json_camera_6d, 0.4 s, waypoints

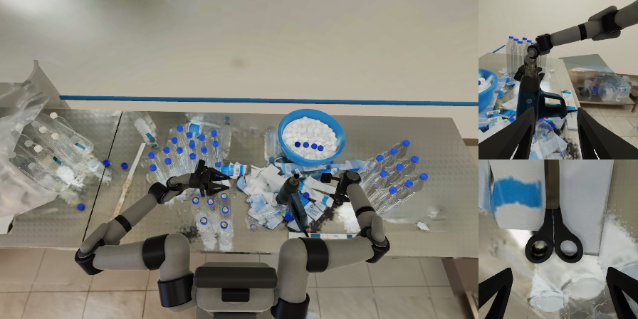R 472 154 1283, 11 55 83, 39 -79 47, 85. L -47 86 1038, 100 6 -6, -8 79 -61, 39. Camera 1229, 2 -51 -86
{"right": {"position": [0.472, 0.154, 1.283], "rotation": [-0.915, -0.272, 0.298, 0.389, -0.791, 0.473], "gripper": 0.085}, "left": {"position": [-0.047, 0.086, 1.038], "rotation": [-0.013, -0.611, -0.792, -0.083, 0.790, -0.608], "gripper": 0.039}}

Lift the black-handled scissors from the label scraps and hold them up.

{"right": {"position": [0.473, 0.161, 1.285], "rotation": [-0.914, -0.275, 0.298, 0.392, -0.786, 0.478], "gripper": 0.086}, "left": {"position": [-0.046, 0.087, 1.039], "rotation": [-0.010, -0.612, -0.791, -0.074, 0.789, -0.609], "gripper": 0.041}}
